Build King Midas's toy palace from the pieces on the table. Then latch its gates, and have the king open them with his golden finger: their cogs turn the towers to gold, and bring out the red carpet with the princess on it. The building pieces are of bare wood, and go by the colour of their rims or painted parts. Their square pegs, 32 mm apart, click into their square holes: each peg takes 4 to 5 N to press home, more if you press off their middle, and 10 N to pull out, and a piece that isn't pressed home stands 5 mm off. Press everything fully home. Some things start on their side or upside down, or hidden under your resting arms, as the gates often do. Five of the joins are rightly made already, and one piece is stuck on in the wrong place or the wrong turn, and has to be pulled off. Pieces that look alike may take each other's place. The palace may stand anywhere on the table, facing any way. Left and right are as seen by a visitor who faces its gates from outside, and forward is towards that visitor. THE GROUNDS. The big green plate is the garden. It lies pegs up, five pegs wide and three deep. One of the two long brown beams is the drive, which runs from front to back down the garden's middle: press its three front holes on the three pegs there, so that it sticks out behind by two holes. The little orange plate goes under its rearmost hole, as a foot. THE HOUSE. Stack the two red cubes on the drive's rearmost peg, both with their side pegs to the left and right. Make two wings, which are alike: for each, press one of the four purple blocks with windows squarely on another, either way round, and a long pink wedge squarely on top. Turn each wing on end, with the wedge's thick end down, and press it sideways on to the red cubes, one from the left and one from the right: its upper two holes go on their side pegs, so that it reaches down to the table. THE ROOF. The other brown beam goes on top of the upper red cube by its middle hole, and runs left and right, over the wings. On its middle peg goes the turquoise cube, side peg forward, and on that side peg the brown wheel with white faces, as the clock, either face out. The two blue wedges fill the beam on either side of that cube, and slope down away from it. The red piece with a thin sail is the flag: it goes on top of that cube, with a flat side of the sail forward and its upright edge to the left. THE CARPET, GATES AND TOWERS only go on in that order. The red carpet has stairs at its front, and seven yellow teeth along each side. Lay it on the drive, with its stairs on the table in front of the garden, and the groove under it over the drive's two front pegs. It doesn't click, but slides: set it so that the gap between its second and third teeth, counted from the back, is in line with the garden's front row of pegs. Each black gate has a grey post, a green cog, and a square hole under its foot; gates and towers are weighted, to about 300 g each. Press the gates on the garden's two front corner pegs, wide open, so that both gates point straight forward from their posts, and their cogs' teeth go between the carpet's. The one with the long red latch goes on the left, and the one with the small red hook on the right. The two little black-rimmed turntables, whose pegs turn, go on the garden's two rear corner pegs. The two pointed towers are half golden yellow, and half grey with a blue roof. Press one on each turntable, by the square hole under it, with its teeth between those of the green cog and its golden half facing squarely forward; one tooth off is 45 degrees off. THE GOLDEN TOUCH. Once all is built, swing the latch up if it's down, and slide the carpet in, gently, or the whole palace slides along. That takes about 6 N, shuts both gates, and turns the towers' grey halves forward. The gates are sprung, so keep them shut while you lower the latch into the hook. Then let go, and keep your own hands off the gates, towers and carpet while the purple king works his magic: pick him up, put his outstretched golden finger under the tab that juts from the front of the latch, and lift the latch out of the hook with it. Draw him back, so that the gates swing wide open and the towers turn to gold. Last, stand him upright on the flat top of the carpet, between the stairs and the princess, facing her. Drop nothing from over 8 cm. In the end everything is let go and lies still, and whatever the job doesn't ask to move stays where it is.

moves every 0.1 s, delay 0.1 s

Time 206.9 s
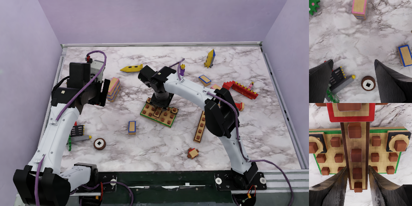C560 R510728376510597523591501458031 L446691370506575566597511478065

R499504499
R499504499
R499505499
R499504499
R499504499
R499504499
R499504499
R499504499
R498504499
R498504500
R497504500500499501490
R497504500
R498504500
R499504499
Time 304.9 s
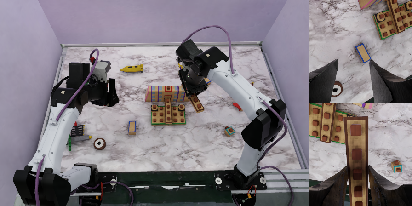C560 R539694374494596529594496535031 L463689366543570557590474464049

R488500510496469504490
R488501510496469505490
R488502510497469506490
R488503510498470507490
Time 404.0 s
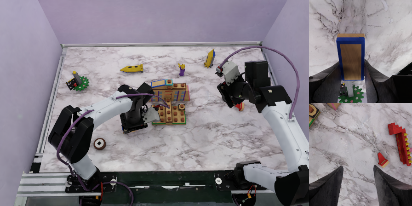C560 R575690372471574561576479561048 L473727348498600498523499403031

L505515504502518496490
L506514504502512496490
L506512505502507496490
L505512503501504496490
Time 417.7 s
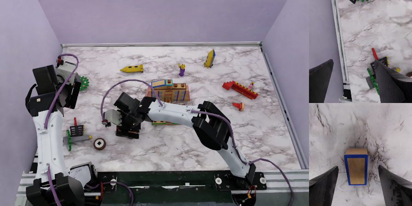C560 R474735349452588497495500600064 L415686366482570569593534490065

hold
hold
R500501499500500500460
R500501499500500500460
R500500500500500500460
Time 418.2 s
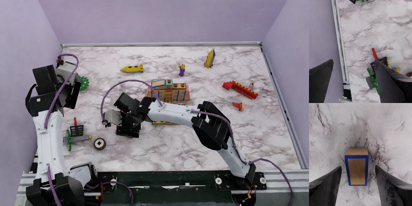C560 R474735349452588497495500600042 L415686366482570569593534490065

R500500500500500500469
R500500499500500500469
R500500500500500500469
hold
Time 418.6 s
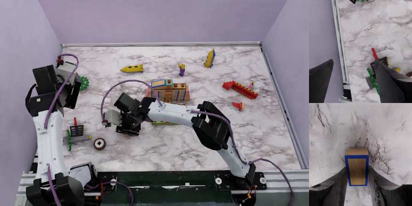C560 R474735349452588497495500600031 L415686366482570569593534490065

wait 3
R499489500
R499479500
R505459503
R510439505
R522425509
R534416511501501500490
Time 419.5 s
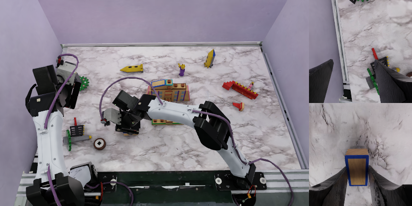C560 R474730349453588496494501600031 L415686366482570569593534490065

R532428510
R539427513
R546430511
R558433513500500499490
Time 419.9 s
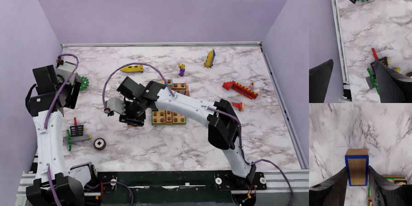C560 R481714351454589497494501600031 L415686366482570569593534490065

R547443512
R550442513
R548455514
R550464518500500500490
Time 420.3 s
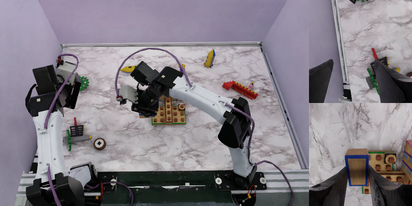C560 R494702357455589497495501600031 L415686366482570569593534490065

R549468524
R537472518
R535474516
R536475515502498502490
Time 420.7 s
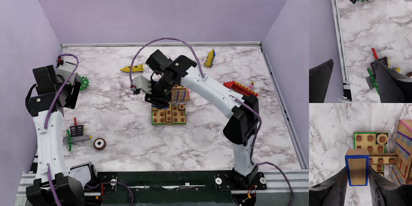C560 R506700365457590496497503600031 L415686366482570569593534490065

R541475519502498503490
R536474516502500503490
R536473518502500503490
R534473518502499504490
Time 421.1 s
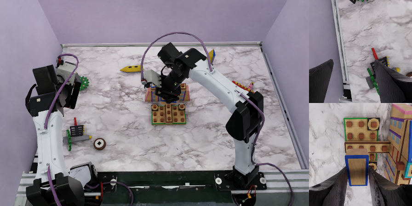C560 R516700371457590495497504600031 L415686366482570569593534490065

R537473522502499504490
R531478517501499503490
R528485521
R521491525498499502490
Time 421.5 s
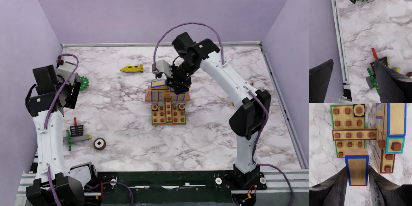C560 R525694380454589499498500600031 L415686366482570569593534490065

R518496527497499501490
R521500527496500501490
R522500521496500500490
R518497515497499501490
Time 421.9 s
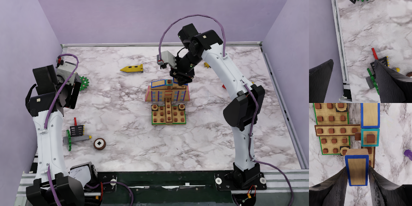C560 R528695391453588500497499600031 L415686366482570569593534490065

R515495507497499501490
R510498502497500501490
R508500499497500501490
R505500499
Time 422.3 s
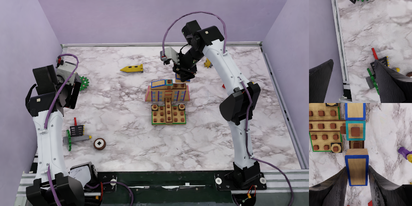C560 R531697396453588499496499600031 L415686366482570569593534490065

R505501500
R504504498497501501490
R503505498497501501490
R502504497
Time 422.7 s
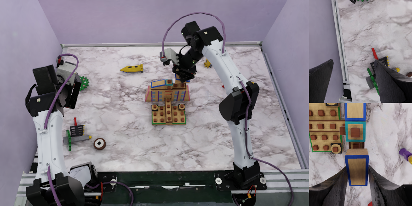C560 R530699396453588497496501600031 L415686366482570569593534490065

R501500498
R501496498
R502492498
R502490498
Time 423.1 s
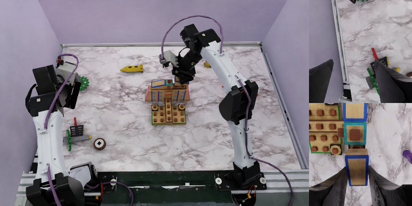C560 R530702396453588496496502600031 L415686366482570569593534490065

R503490497
R503490496
R503490496
R503490496
R503490496
R503490496
R503491496
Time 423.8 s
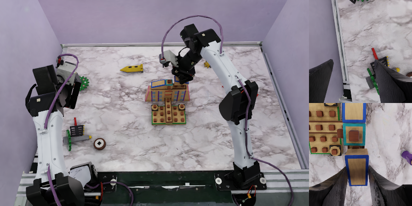C560 R530702397453588496495502600031 L415686366482570569593534490065

R504491497
R504492497
R504492497
R503492498
R503492498
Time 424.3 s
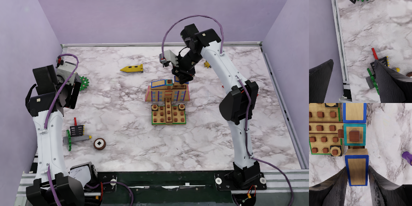C560 R530702396452588496495502600031 L415686366482570569593534490065

R503492498
R503493498
R503492498
R503492499
R503492498
R503493498
R503492499
R503492498
R503493498
R503492499
R501495498502502500490
R499497498
R499498498
R496497501503502501490
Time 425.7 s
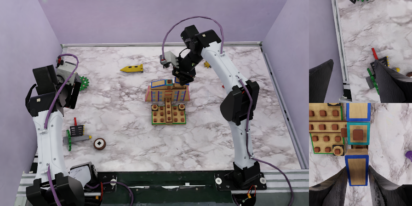C560 R530703395453588495496504600031 L415686366482570569593534490065

R494499502504502501490
R494500501503502500490
R495497502505501501490
R495494502506501501490
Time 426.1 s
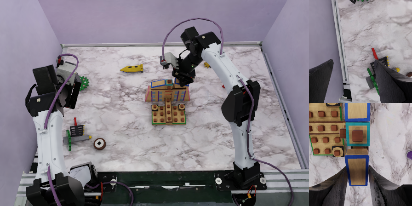C560 R530704395452588495498504600031 L415686366482570569593534490065

R496493500505500501490
R496493501505500501490
R496493502504500500490
R496495501503500500490
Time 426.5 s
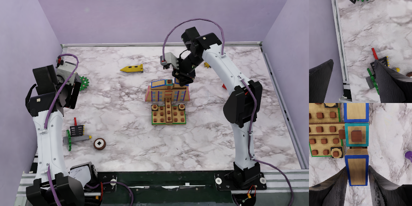C560 R530704395451587498498502600031 L415686366482570569593534490065

R496494500
R496494500503500500490
R496494500
R496494500
R497494500
R497494500
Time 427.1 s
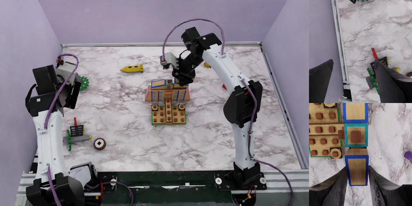C560 R530704396451587498498501600031 L415686366482570569593534490065

R497494499
R497494500
R497495499
R497495500
R497494500
R497494500
R497494500
R496494500
R497494500
R497494500
R497494500
R497494500
R497494500
R497494500
R497494500
R498495500
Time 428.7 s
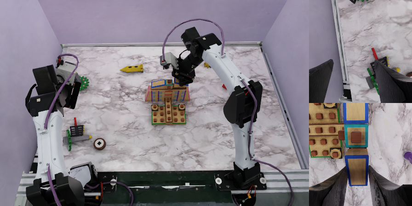C560 R529704395451587498498501600031 L415686366482570569593534490065

R499497500
hold
R501501501
R502501501
